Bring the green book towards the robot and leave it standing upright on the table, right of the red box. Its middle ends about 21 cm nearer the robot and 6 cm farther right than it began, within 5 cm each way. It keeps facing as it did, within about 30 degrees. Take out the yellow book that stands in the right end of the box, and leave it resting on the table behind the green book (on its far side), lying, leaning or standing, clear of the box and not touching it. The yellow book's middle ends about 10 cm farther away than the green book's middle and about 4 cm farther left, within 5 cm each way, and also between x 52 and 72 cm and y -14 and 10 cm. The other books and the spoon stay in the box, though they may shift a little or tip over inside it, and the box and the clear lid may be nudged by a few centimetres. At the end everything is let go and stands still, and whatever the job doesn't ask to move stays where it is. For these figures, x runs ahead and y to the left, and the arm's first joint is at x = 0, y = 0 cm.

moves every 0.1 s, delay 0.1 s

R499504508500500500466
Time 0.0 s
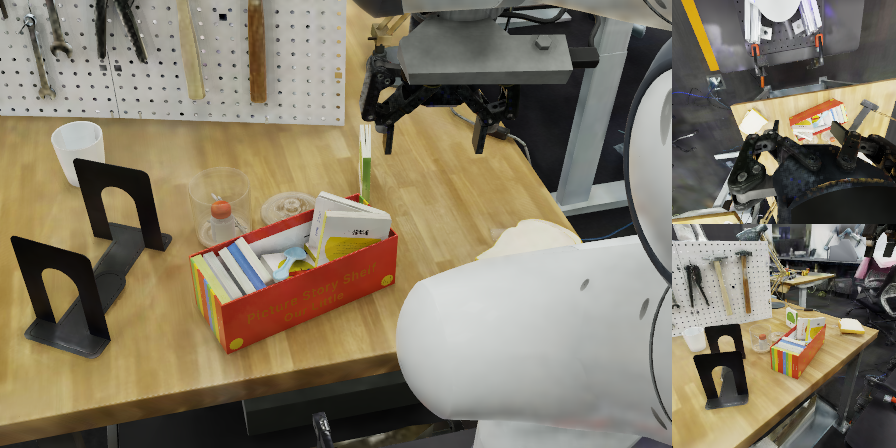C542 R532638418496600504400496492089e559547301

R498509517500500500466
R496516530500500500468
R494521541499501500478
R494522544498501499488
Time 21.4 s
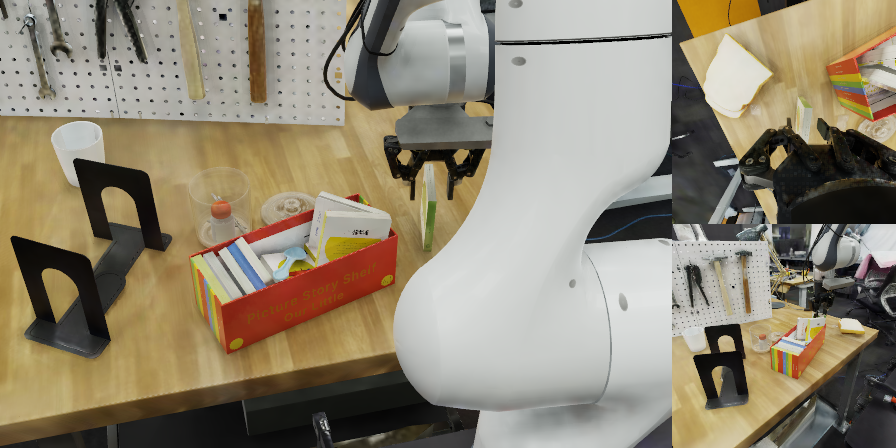C542 R542703481502600500400502500050e545557398

R498508507
R499508507
R500508506
R500506505
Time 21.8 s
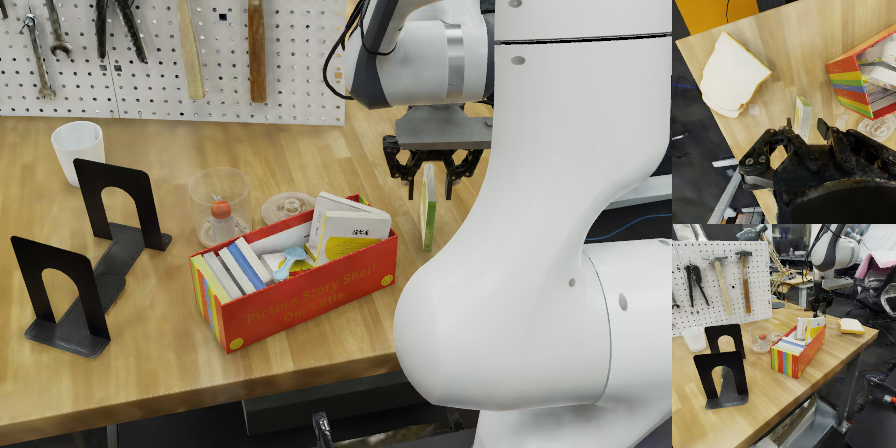C542 R542704482501600500400501500050e545558399

R500503503
hold
hold
R500498499
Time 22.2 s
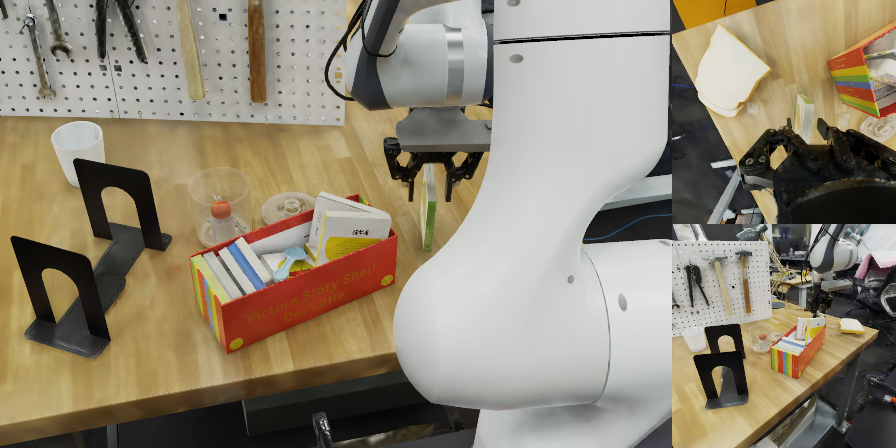C542 R542706483501600500400501500050e545559400

R500498498
R500498498
R500498498
R500498498
R500498498
R500498498
R500498498
R500498498500500500460
R500498498500500500460
R500498498500500500460
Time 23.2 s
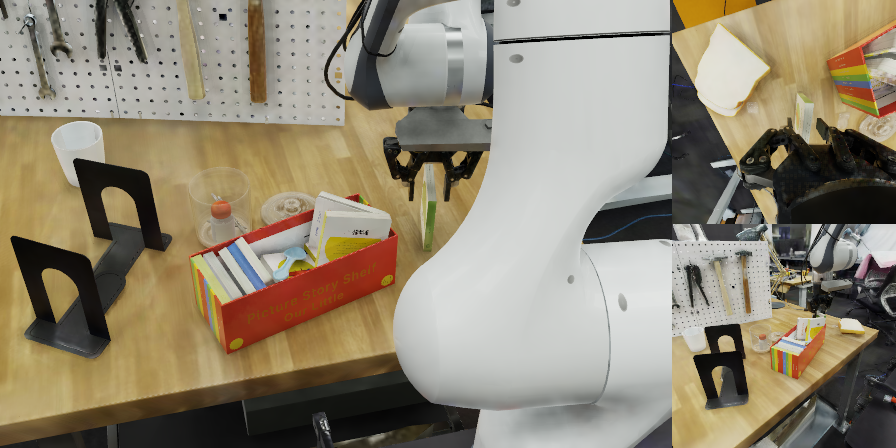C542 R542706484500600500400500500043e545559400

R500499498500500500462
R500500497500500500472
R500500497500500500482
R500500497500500500487
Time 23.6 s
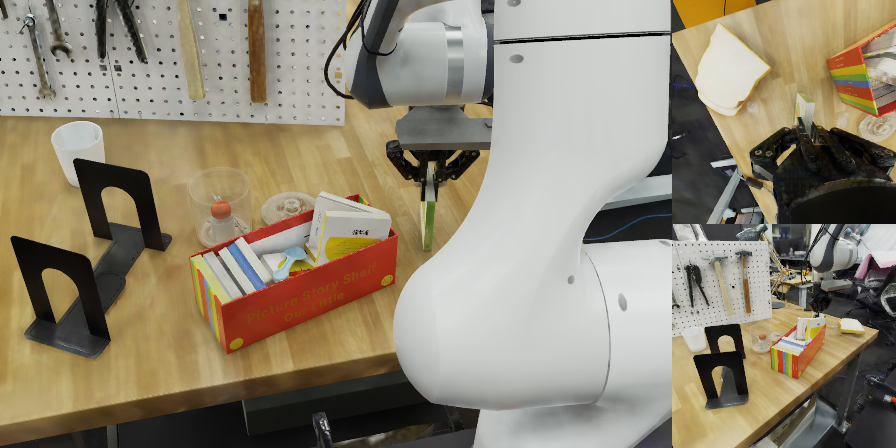C542 R542705484500600500400500500013e545559400

R500500498500500500487
R500500499500500500487
hold
hold
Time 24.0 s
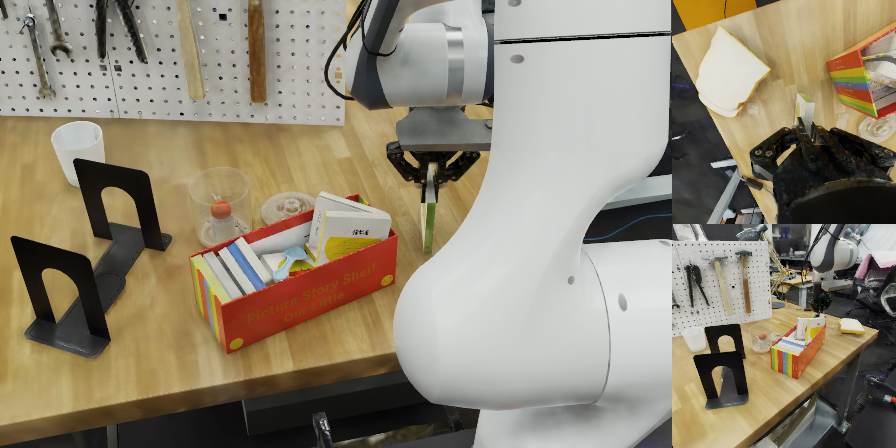C542 R542705483500600500400500500013e545558399

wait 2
R500493501
R500486501
R500487501
R500489499
R500494497
R501497497
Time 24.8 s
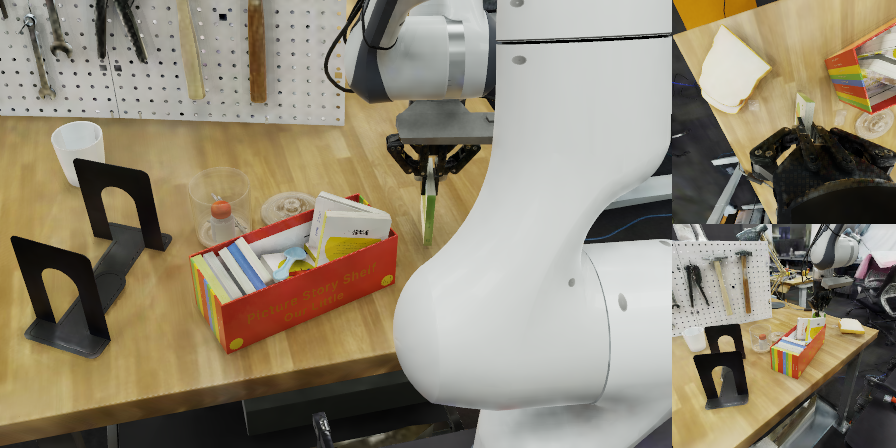C542 R542702484500600502400500500013e545557398

R501499497
R501499498
R501499498
R500498499
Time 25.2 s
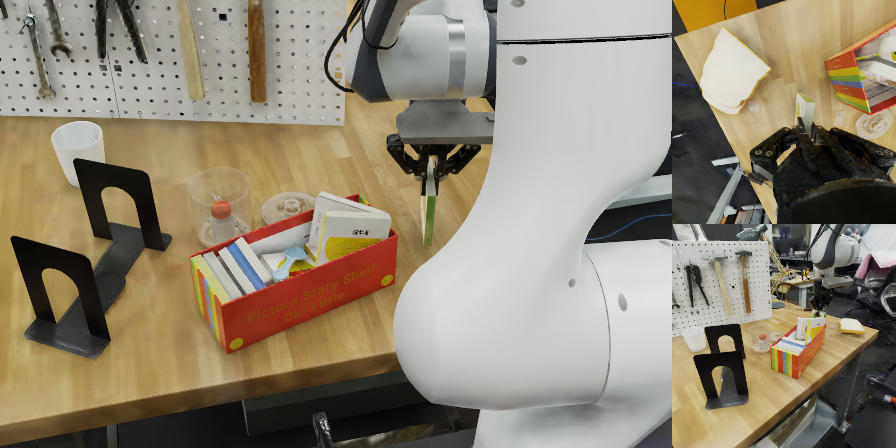C542 R542702483500600501400500500013e545557398

R500498500
hold
hold
hold
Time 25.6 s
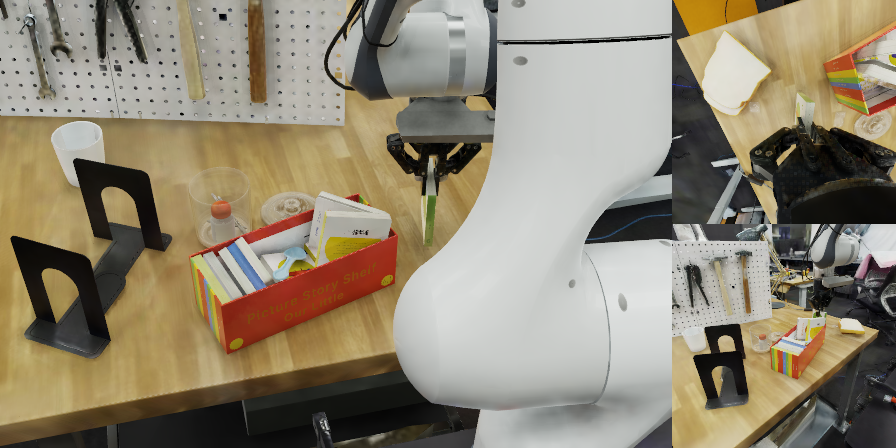C542 R542701483500600500400500500013e545556397

R501501502
R501501502
R504501493
R507501484
R511501471
R514500464
R514498463
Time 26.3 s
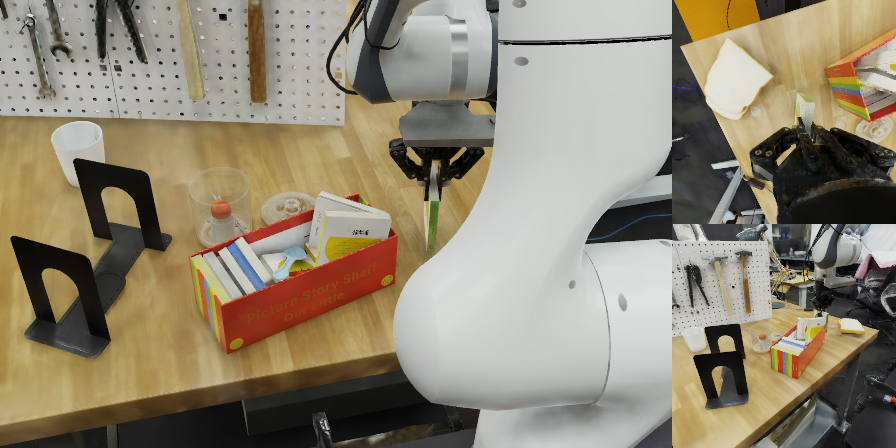C542 R543702479501600498400501500013e546555396

R512497471
R510499476503500500490
R508501480503500500490
R507503483503500500490
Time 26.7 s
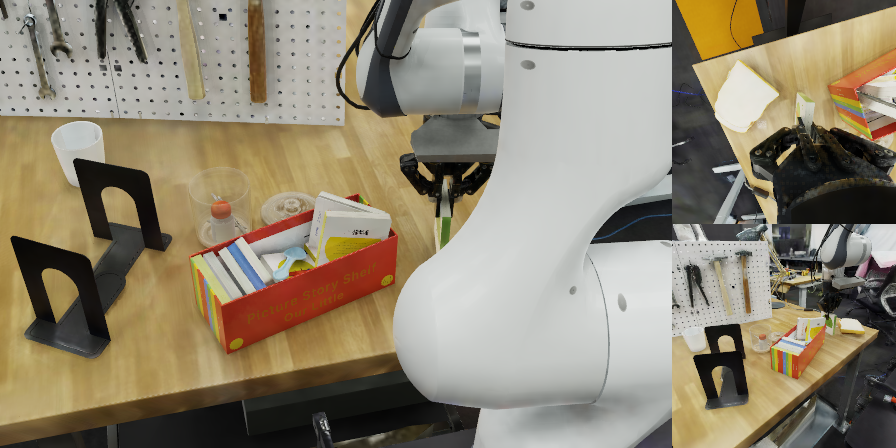C542 R546702470501600497400501500013e547552393

R506504486503500500490
R506503489503500501490
R505504493504500501490
R504506495504500501490
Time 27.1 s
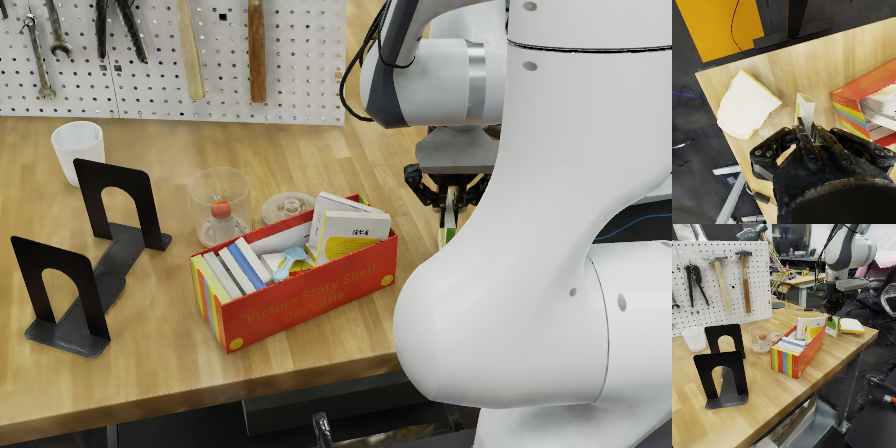C542 R547704467501600497400501500013e547551392

R502508496504500500490
R501508497503500500490
R500507499
R500506500
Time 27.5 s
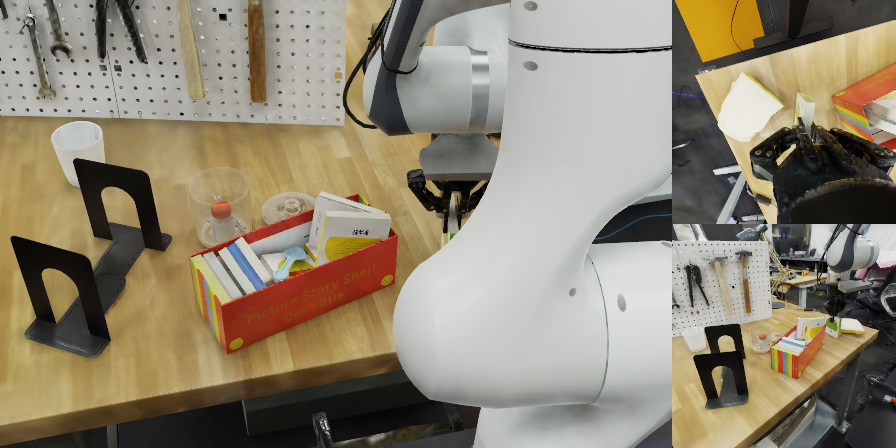C542 R548705465501600497400501500013e548551392

R500505501503500500490
R500505501503500500490
R500505501503500500490
R500505500
R500504500
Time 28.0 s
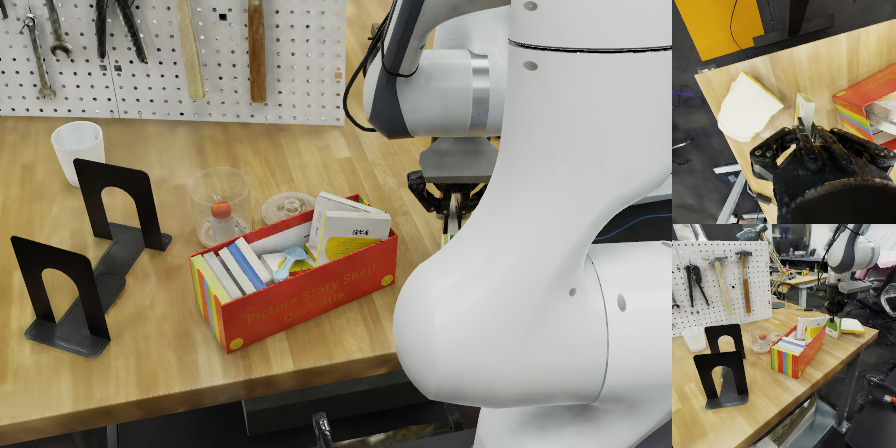C542 R548705465501600499400501500013e548551392

R500503501
R500503501
R500503501
R500503501
R500503501
R500503501
R500503501
R500503501
R500503501
R500503501
R500503501500500501523
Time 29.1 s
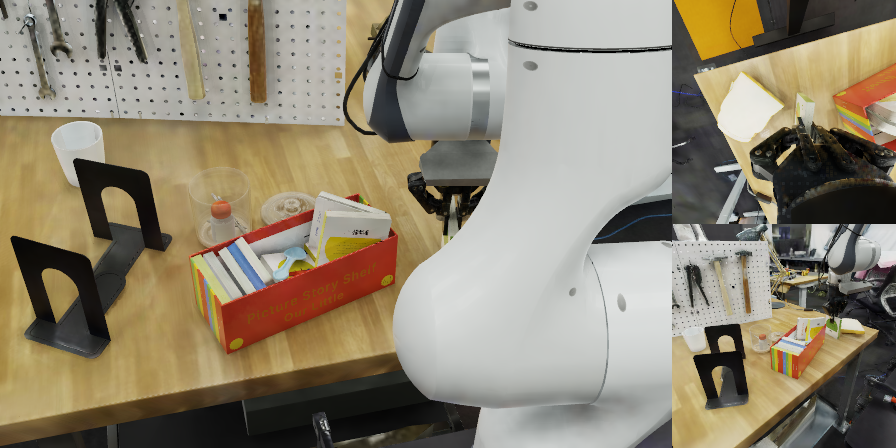C542 R548705465501600499400501500013e548551392

R500503501500500501523
R500503501500500501523
R500502501500500500514
R500501501500500500505
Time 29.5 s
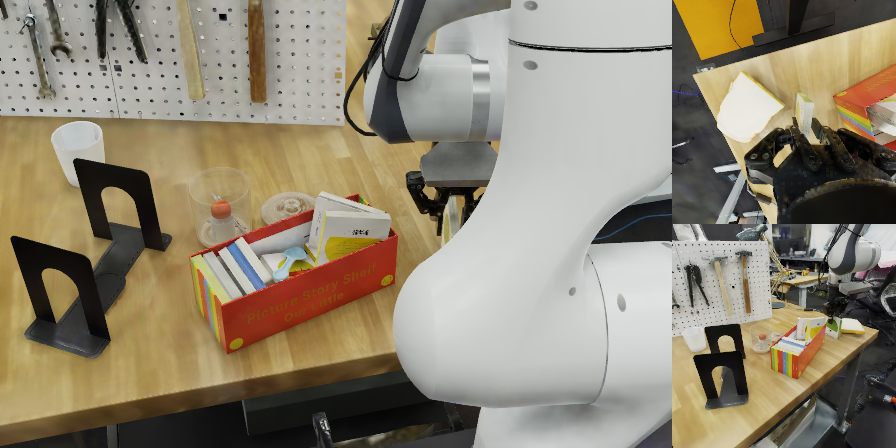C542 R548706465500600499400500500036e548552392

hold
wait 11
R500490500
R500480499
R500465499500502500500
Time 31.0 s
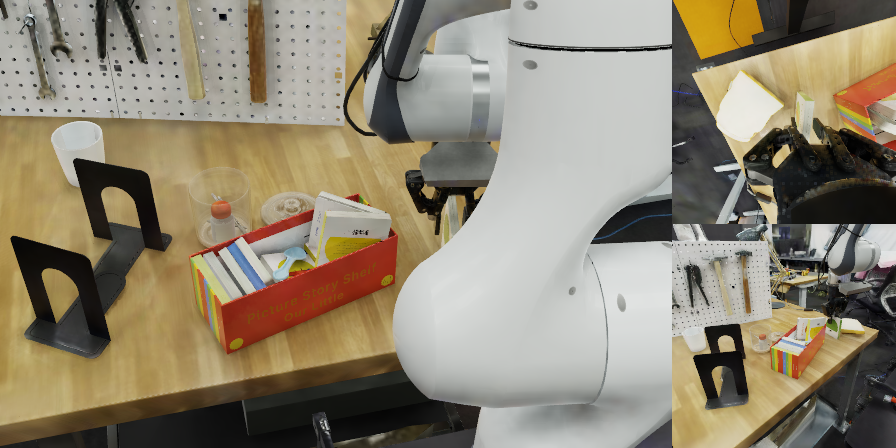C542 R548705466500600500400500500036e548551392

R500451496499504500500
R500449494497512501500
R500452491496519501500
R497459489495524501500
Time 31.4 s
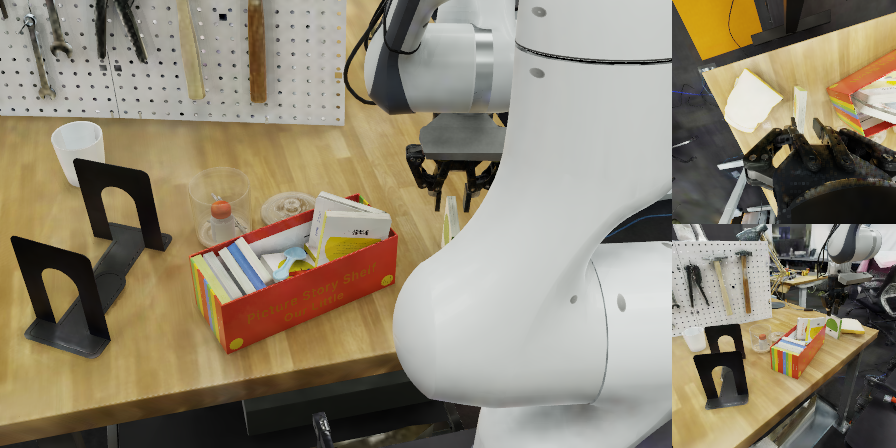C542 R548695468500600501400500505036e548547386

R494465488495526501500
R489470488494527501500
R485472488494528501500
R480475488494528501500
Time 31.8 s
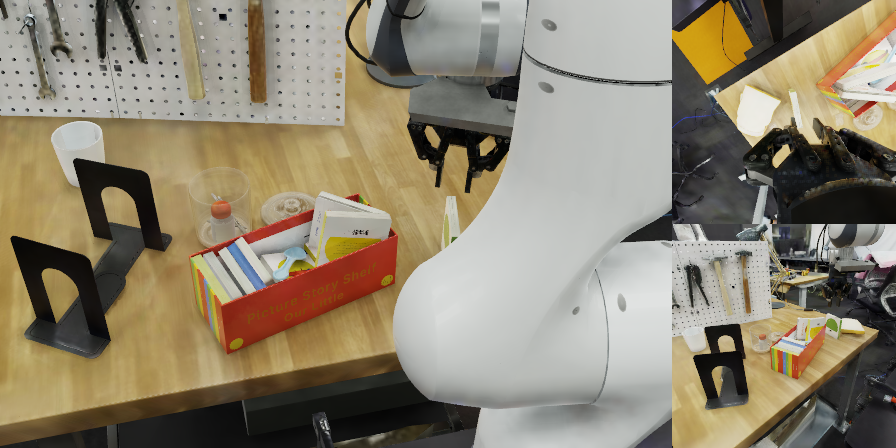C542 R547686467498600498404499528036e548543379

R477478487495528501500
R474483486495528501500
R472487485494528501500
R472491484494528501500
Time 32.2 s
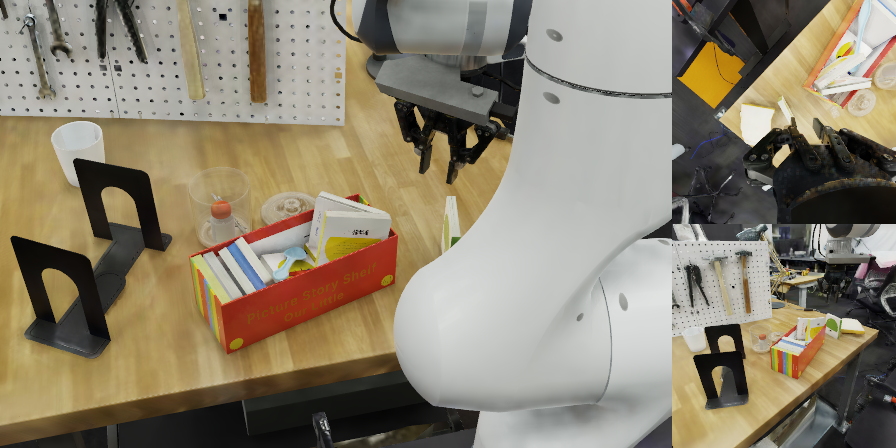C542 R540680465495600495417498555036e547542375

R471494484494528501500
R471495484494528501500
R471496484494528501500
R471497483494528502500
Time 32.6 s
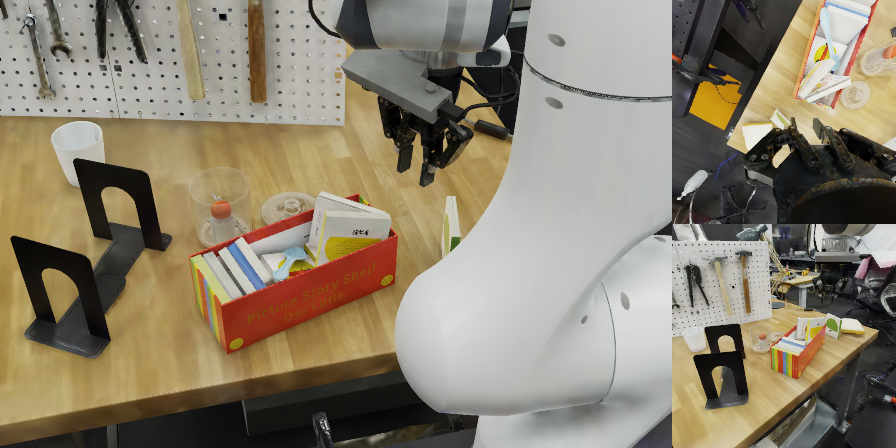C542 R533680463492600494432499573036e546541374

R470497483494528502500
R470498482494528502500
R470499481494528501500
R472499480494527501500
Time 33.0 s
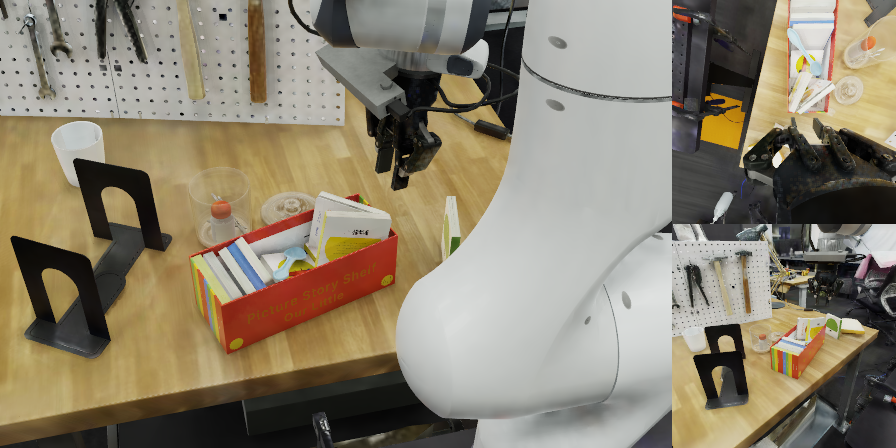C542 R525680462488599493453501588036e544541374

R475499481494524501500
R479499483495521501500
R486498485496515500500
R489499486497511500500
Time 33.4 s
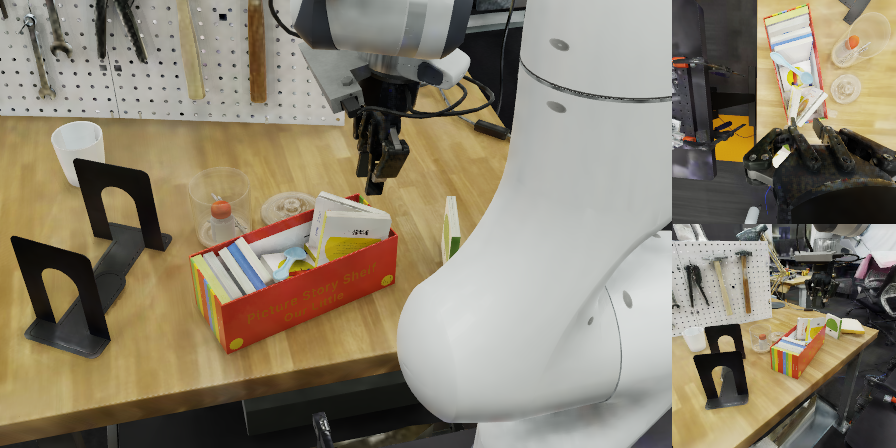C542 R517680460485599492475504597036e543541374

R489499486497508500500
R488499486498508500500
R487499486498507500500
R487499486498507500500
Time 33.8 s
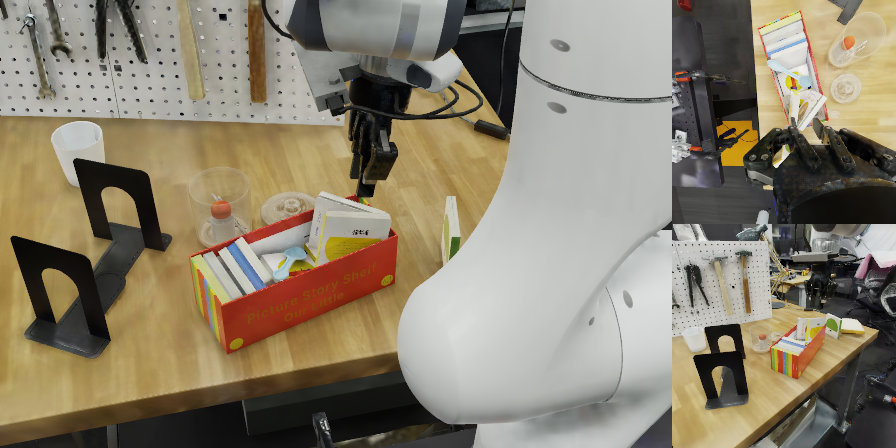C542 R515680459484598491480505598036e542541374

R489499487498507500500
R492498488499506500500
R495498489499504500500
R496498490499503500500
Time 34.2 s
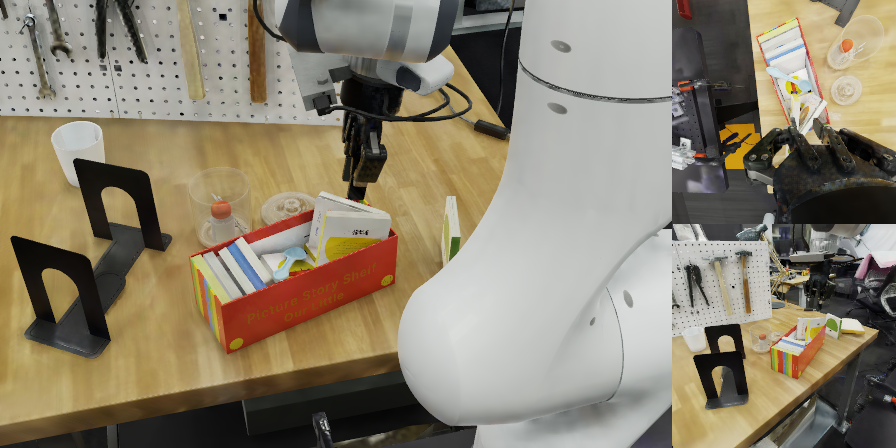C542 R513680458484598491483506598036e542541373

R497498490499503500500
R497498490499503500500
R498498491
R499498494
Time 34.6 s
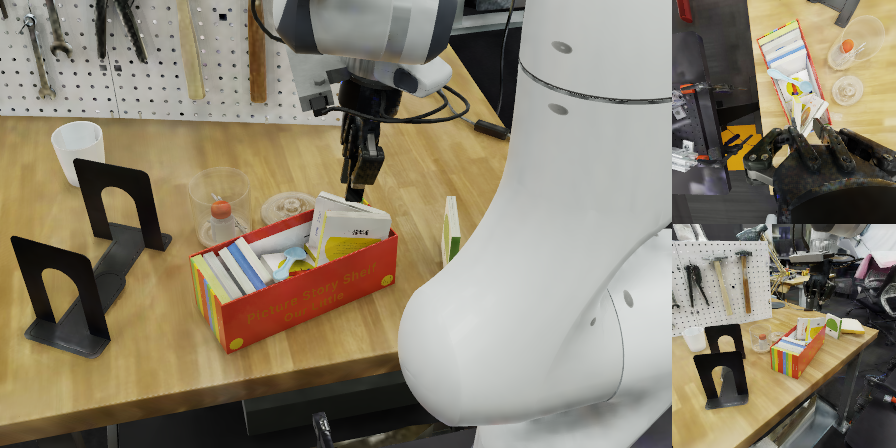C542 R512680457484598491485507599036e542541373

R501498497
R502499499
hold
hold
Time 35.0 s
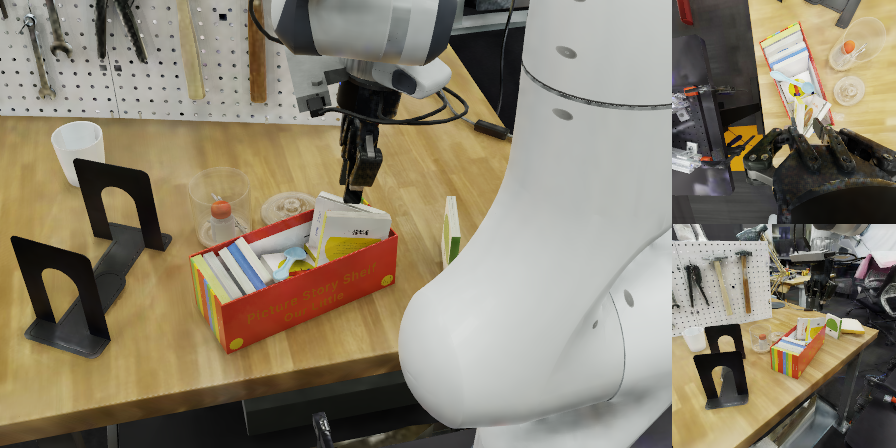C542 R512680455484598491486507599036e542540371

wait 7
R498509501
R496517500501498499500
R495525499
R494530498
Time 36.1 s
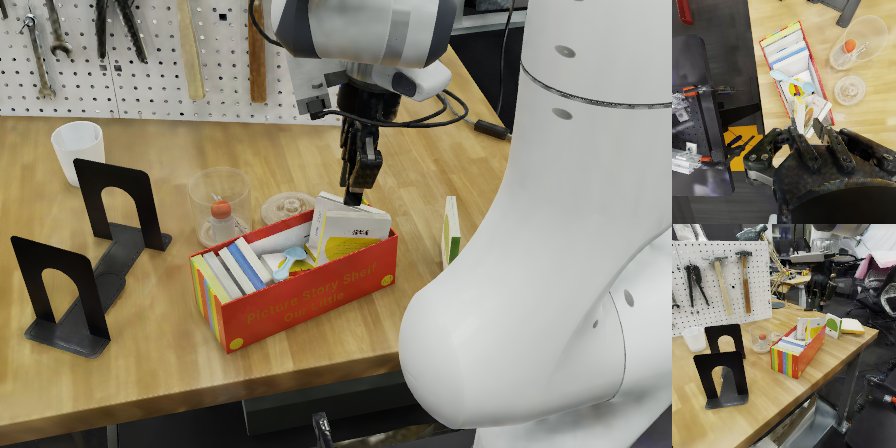C542 R512682455484598491486507599036e541541373

R495529499
R495525500
R496519501
R496515501
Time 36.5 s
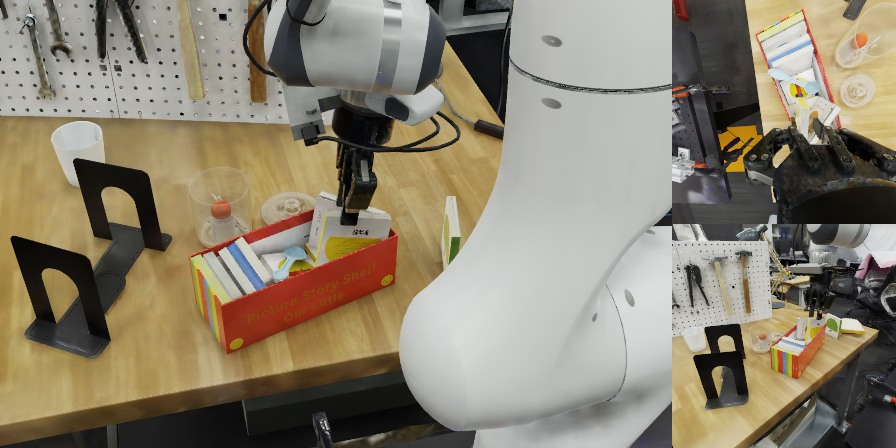C542 R511689454485598491486507599036e539543377

R496513502
R496512502
R496513501
R496513501
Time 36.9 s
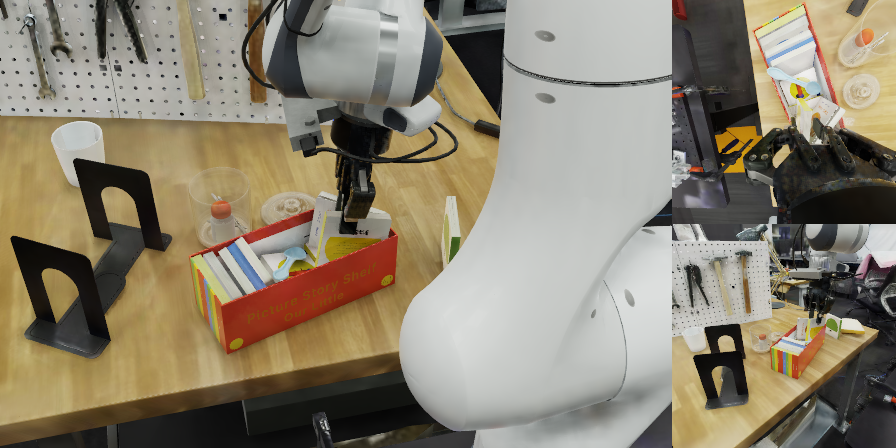C542 R510692454485598491486507599036e538544379

R496511501
R497508502
R497505502
R497504503
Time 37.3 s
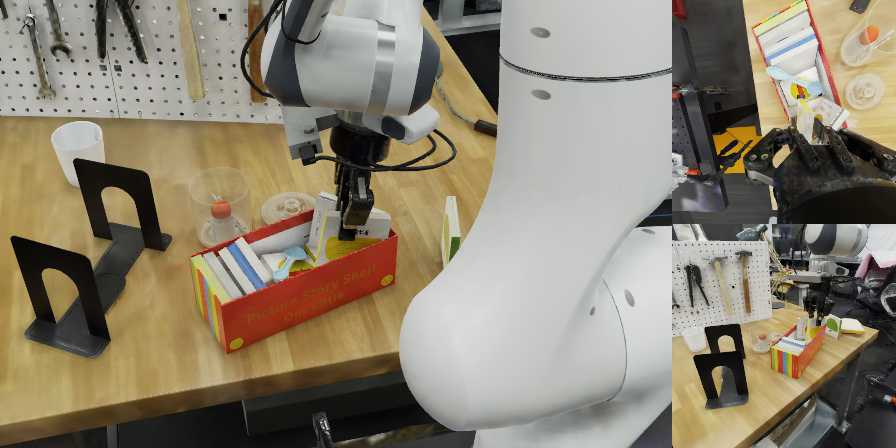C542 R510694454485598491486507599036e538545380

R497503503
R497503503
R497503502
R499502502
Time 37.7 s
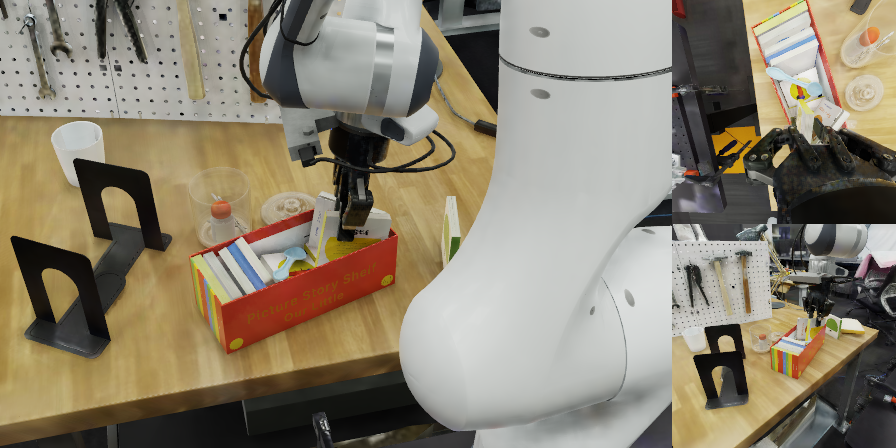C542 R509695454485598491485506599036e537545381

R500501502
R501500502
R501499503
R501499502
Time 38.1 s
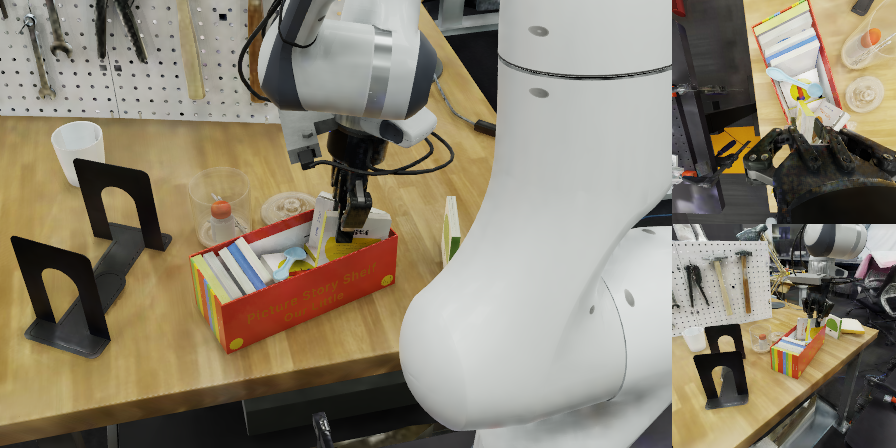C542 R509695454485598492484506599036e537546381

hold
hold
hold
hold
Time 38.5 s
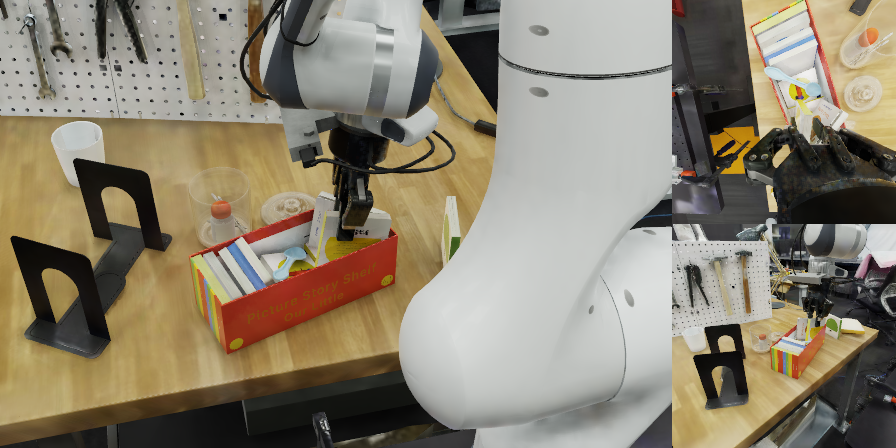C542 R510695454485598492485506599036e538546381

R499500499499499500464
R500500499499499500464
R500500499499499500467
R500500499499500500477
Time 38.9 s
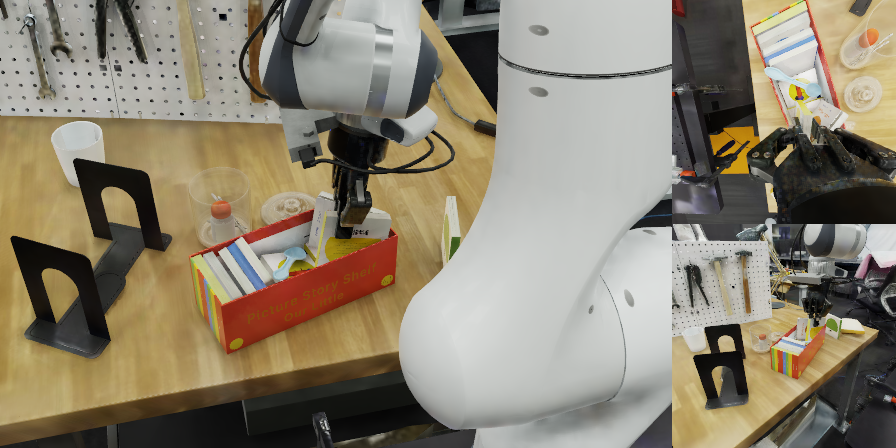C542 R509695454485598492484506599019e537546381

R500499499499500500486
R500499499499500500486
R500499499499500500486
hold
hold
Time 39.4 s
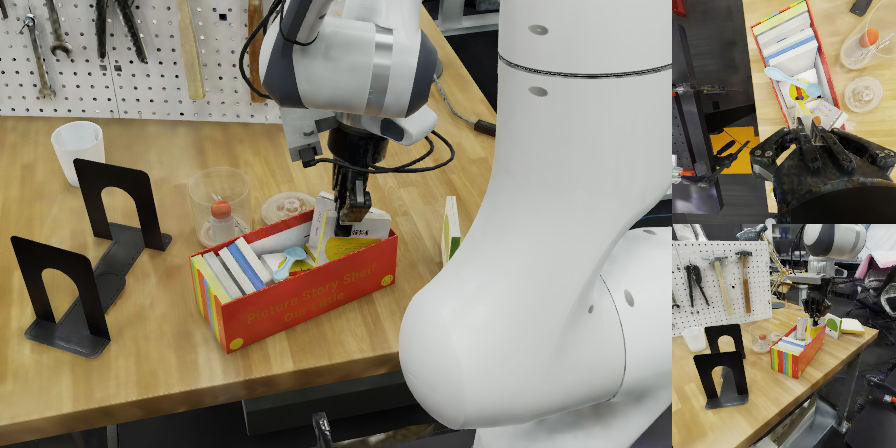C542 R509695454484598491484506599014e537546382

hold
hold
R502490500
R503480501
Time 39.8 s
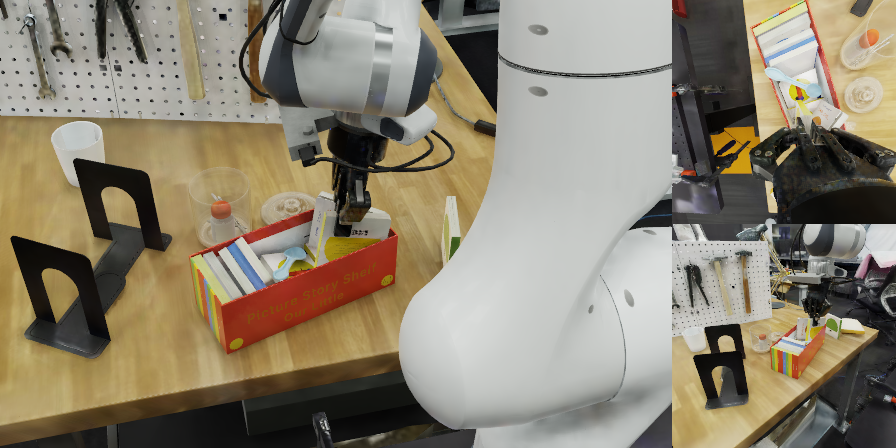C542 R509695454484598491484507598014e538545381

R505461502
R508443504
R510430504
R511424503
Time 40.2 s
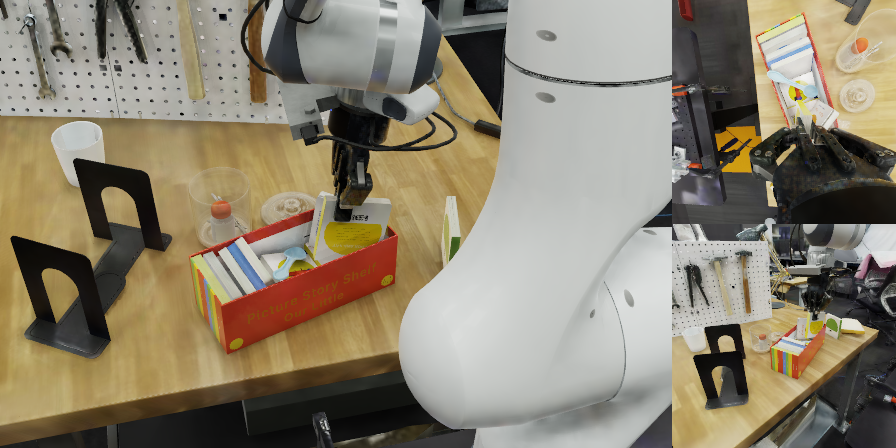C542 R509687456483598489483508598014e539543377

R510433501
R509445499
R507467498
R505484497
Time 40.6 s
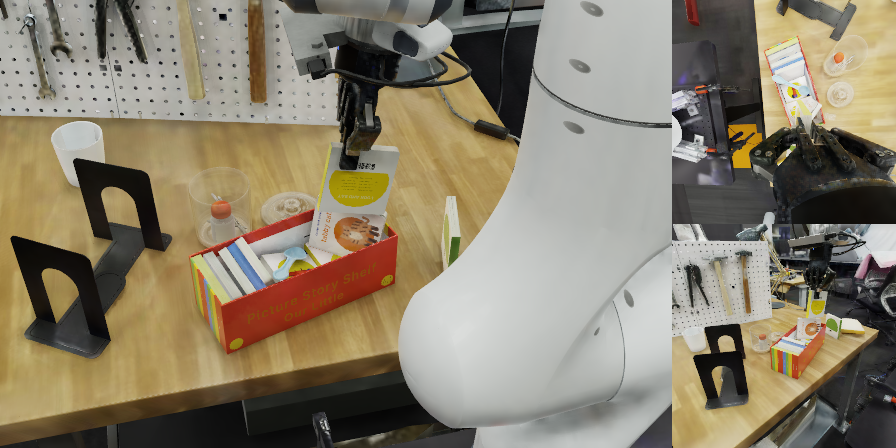C542 R511668457483598490482507598014e544539366

R504495498501502498490
R504499498500502497490
R504499498500502497490
R504499498
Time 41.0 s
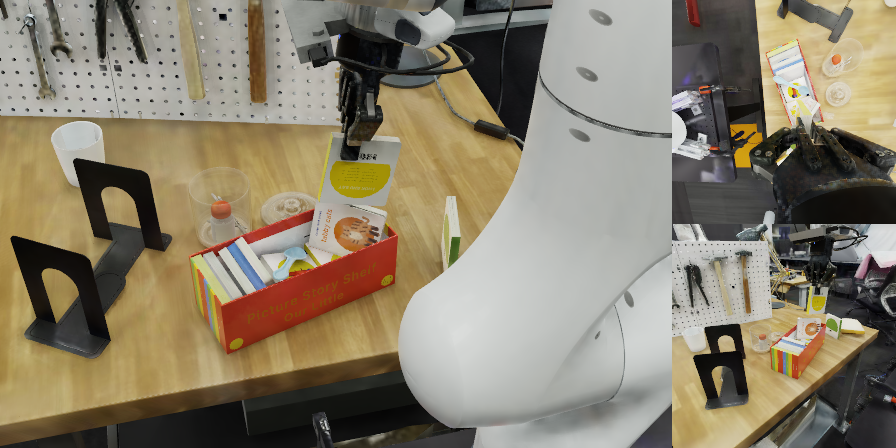C542 R512665457483598490483507598014e544538364

R503499499
R501498499
R500498498
R499498498
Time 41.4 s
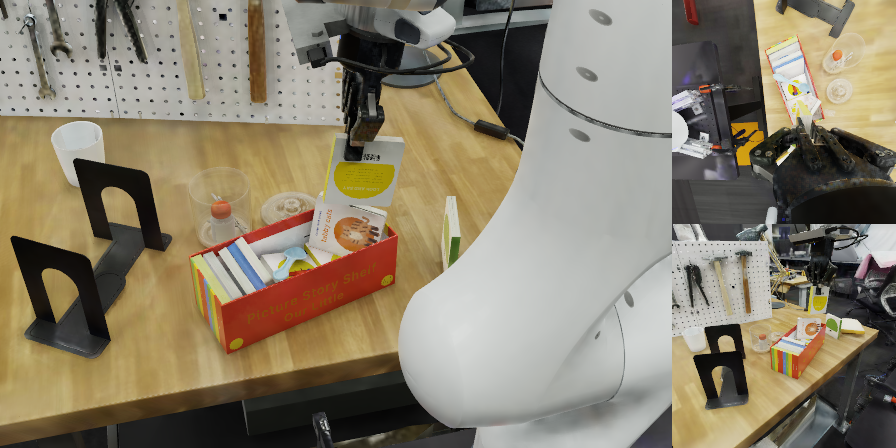C542 R512665457485598490484507599014e544538364

R499498498
R499499498
R500500498
R500500498
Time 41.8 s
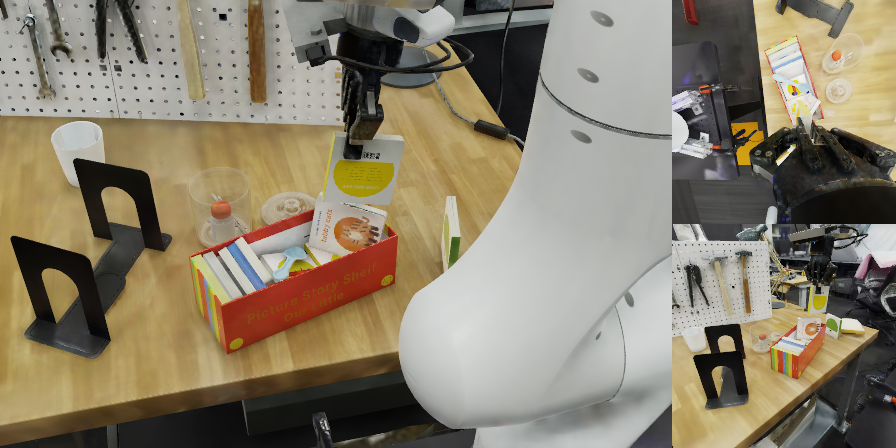C542 R512665457485598491485507599014e544538364

hold
hold
hold
hold
